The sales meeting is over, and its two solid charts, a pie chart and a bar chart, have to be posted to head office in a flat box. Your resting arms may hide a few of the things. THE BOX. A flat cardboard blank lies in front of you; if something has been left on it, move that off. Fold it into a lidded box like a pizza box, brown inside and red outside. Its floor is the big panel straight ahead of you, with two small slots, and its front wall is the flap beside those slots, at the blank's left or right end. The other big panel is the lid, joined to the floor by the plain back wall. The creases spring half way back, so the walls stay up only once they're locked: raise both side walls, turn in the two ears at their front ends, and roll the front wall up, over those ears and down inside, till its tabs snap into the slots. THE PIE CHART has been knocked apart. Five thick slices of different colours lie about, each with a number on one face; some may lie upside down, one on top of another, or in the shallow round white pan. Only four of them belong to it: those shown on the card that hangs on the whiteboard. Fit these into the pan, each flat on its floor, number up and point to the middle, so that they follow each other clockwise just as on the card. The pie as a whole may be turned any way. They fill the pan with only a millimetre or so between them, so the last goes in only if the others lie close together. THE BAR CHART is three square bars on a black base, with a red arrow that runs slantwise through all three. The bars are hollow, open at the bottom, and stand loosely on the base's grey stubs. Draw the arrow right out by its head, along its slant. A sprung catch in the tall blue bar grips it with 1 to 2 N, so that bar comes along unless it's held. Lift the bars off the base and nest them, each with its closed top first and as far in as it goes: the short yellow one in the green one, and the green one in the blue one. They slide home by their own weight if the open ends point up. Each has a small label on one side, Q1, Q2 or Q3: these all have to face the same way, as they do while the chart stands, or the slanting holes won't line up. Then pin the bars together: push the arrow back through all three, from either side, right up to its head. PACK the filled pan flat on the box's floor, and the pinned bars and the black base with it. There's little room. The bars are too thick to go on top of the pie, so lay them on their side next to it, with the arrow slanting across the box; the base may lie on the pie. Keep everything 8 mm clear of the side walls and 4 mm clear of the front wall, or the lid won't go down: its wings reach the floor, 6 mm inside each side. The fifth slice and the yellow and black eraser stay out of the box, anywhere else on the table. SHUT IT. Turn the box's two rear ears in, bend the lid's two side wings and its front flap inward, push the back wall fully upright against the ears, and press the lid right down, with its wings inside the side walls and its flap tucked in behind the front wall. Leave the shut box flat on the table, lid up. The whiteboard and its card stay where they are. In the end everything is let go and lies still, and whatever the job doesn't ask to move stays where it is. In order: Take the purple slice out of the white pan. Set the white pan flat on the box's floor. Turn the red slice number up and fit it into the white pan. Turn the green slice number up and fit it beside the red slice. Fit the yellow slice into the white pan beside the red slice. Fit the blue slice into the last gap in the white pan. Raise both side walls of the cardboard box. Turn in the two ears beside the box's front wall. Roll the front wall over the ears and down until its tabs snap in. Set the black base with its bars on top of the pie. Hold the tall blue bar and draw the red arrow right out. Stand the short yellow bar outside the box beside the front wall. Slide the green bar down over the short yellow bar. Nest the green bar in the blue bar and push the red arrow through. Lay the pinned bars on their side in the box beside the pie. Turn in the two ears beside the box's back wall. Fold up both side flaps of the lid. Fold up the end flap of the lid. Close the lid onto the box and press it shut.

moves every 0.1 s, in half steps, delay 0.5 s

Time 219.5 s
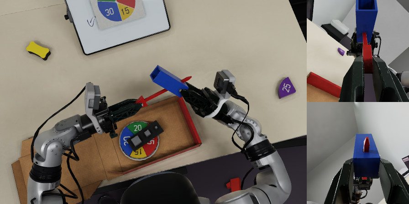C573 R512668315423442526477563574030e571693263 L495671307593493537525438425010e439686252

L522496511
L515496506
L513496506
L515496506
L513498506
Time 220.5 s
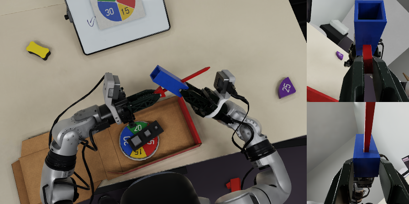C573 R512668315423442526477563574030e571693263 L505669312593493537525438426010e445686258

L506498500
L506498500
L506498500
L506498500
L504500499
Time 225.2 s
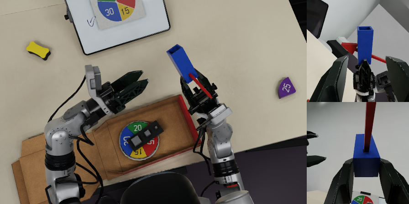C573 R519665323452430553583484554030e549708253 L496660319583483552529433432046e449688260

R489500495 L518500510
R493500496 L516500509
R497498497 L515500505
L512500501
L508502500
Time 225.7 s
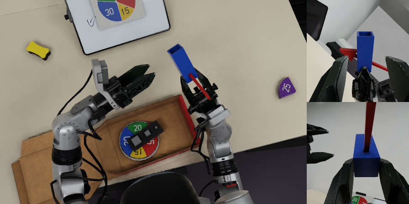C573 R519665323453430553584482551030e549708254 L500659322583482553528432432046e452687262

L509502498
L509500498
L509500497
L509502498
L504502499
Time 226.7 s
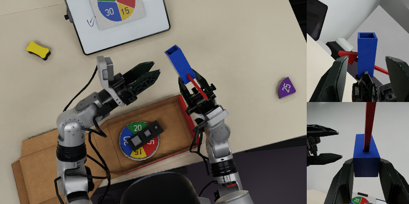C573 R518665322452430552583481552030e549708253 L503659323583483553529433432046e454687264

L528492517
L520496518
L518498516
L517498513
L513498512
L511498512
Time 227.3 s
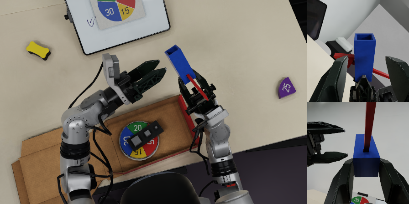C573 R518665322452430552584481552030e549708253 L506658324584483552529432432046e456686266

L514498510
L514496510
L508498507
L503498503500498500474
L502500501500498500474
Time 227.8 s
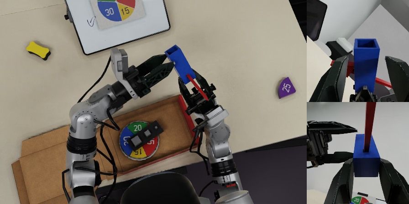C573 R518665322452430552584481552030e549708253 L510657327583484553530432433046e459684268

L500500500500498500486
L500500500500498500491
L500500500500498500491
L500500500498500499491
hold
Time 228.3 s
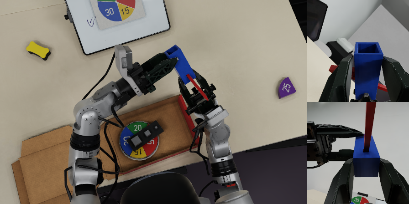C573 R518665322452430552584482552030e549708253 L512657329583484554530432433032e460683269

hold
hold
hold
R500500500500500500516
R500500500500500500516
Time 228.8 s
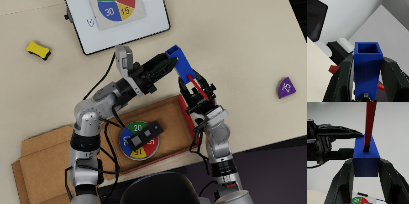C573 R518665322452430552584482552030e549708253 L512656329583484554531432433030e460683269

R500500500500500500511
L500496500
L500496500
L500496500
hold
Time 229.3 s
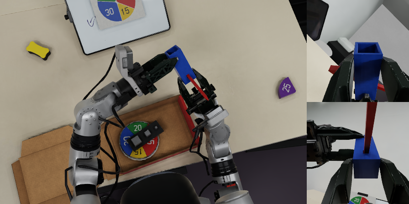C573 R518665322452430552584482552039e549708253 L512657329583485554531431434030e460683269

R518528480
R537556461499498498500
R542570462494490479489 L495504494505502504490
R540564472490482464489 L491508489507506506490
R528558483486474450481 L470536462521522521490
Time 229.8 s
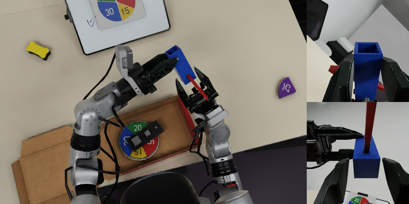C573 R518665322452430552584482552045e549708253 L512657329583485554530431434030e460683269

R522558490483472445486 L452564436532538532490
R509554497480470440490 L440580420540546541490
R501552498478472439500 L445582411539550543490
R490546499478472439495 L443580412542550542490
R482540497480472440500 L438582413542550542490
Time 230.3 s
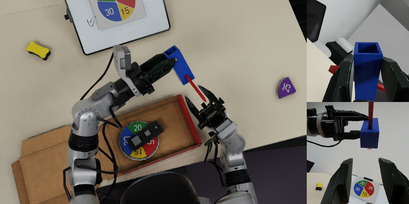C573 R523677315435442550574469560031e558706247 L511656327585483550529435430030e458682268

R476540497481472438500 L435582416542550542490
R474542496479472436500 L433582418542548542490
R476544497480470434495 L430582421542546542490
R480544496480472434495 L428582420544546542490
R482546497480472434500 L428580420544546542490
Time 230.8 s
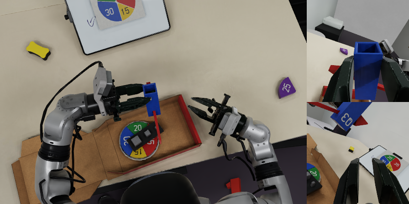C573 R521690313407488534536452580016e573695251 L498671310599500516515468407030e443680261

R482548497480474434500 L428576418541548539490
R484550497479474431500 L460552444523532519490
R488554499479476429500 L481528473508514507490
R492554500479476429500 L495510494
R492554500479476429500 L495502503
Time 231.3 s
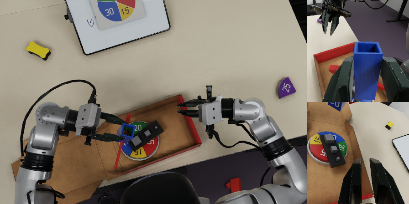C573 R514698311408538507489456589011e577683265 L483687292593532484483501401030e435676253

R498564506485486445490 L494500505e498484501
R505574510490496462490e457494527 L494500505e498482501
R509550511495502482500e485494510 L494502505
R504516516 L498504501
R497496510
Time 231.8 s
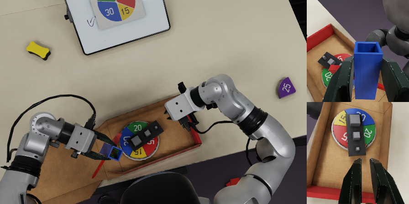C573 R507707308440577478448484584010e567677282 L477695282584547472463512408030e431668250

R494488513503506505500
R492486512503506505500
R492486512503504505500
R495486511503504505500
R495490509
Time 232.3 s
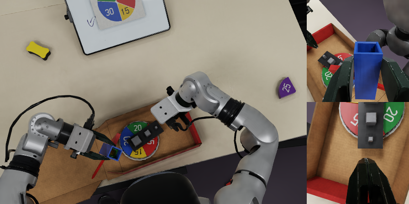C573 R508720307462587469440503580000e559676288 L476695283584547473464511407030e431666250

R498494506
R499498504
hold
hold
hold
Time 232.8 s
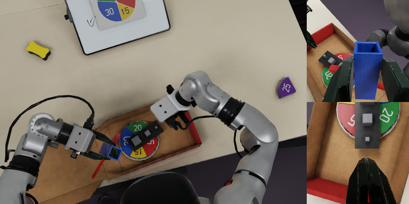C573 R508719308460587470442502581000e559675288 L476695283584547473464511407030e431666250

hold
R497522497
R492544493
R492554491
R496552493
R494534492
R489520488e494496505
R485512487e494492507
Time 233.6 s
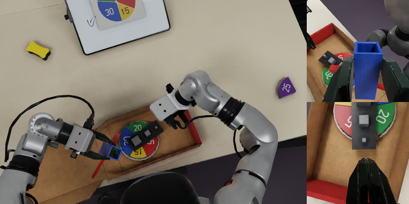C573 R507720308458586471443500582000e558676288 L476695283584547473464511407030e431666250

R483508480
R481508480
R479504479
R486502485
R493502489
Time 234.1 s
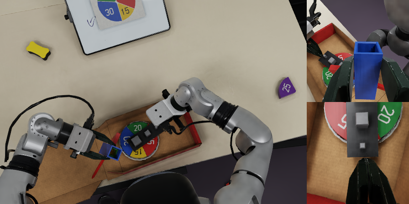C573 R504726307459587472443499582000e557679288 L476695283584547474464511407030e431666250

R505488497
R514476502
R518454503
R516438503
R509454498
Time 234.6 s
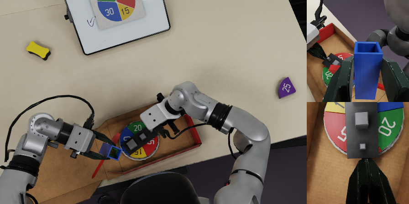C573 R501727305459587471443500582000e555678289 L476695283584547474465511407030e431666250

R504480495
R500496494
hold
hold
hold
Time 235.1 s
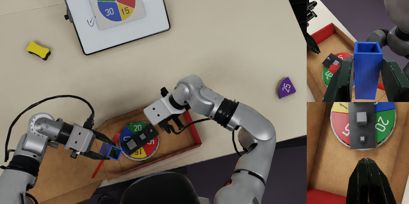C573 R503719307459587472443500582000e557675289 L476695283584547474465511407030e431666250

hold
hold
R525490514499522510500 L523510507515518513490
R550478529498546522500 L549518512529534527490
R565470536498560529500 L563530514541546539490
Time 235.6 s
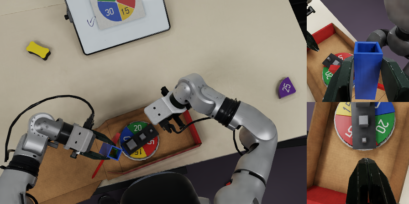C573 R504718306459587471443500582000e559674289 L476695283584547474465511407030e431665250

R556462535499560533500 L563534512542546542490
R556460537499560533500 L560536516542546542490
R557460540498560535500 L559536518542546542490e556466558
R558458542500560535500 L559534519541546544490e565464557
R561456547501562534500 L557536519541546544490
R564454550501564534500 L557536519542544542490
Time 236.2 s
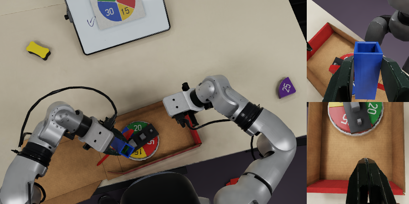C573 R514715310444581483467498594000e568672283 L485697285570564468445521419030e435663257

R566454551501566534500 L555532525544544540490
R542466535503544524500 L557530527546544541490
R516474523504520514500 L556530529546542541490
R504486514505506506500 L538544528535530531490e583492514
R507498506 L522560523525518522490e560510507
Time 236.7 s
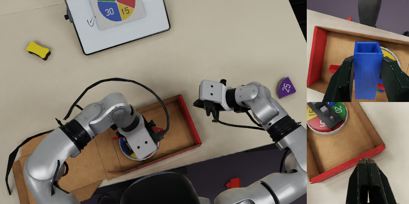C573 R529709318427567512514499599000e579667271 L500703288535590473414520454030e449657270

R507502504 L503546518513506512490
R508504502 L499524512507502506490
R508504502 L493508508
R506502502 L496506505
L498506501
